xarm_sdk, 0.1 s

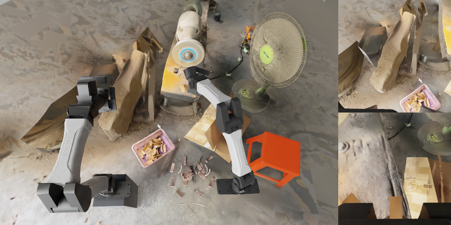R 539 -153 492, 54 -31 -78, -47 -88 2, 19. L 331 306 699, 74 1 -68, 1 -100 0, 73. Camera -102 47 1402, 49 -3 -87, -3 -100 2
right.set_servo_cartesian([539.3, -153.3, 492.1, 178.4, -38.6, -26.8])
right.set_gripper_position(216)
left.set_servo_cartesian([331.5, 306.2, 699.3, -179.6, -47.3, 0.5])
left.set_gripper_position(840)

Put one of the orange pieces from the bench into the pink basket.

right.set_servo_cartesian([535.8, -146.8, 554.7, 184.5, -42.5, -29.7])
right.set_gripper_position(0)
left.set_servo_cartesian([331.4, 306.2, 699.1, -179.6, -47.3, 0.6])
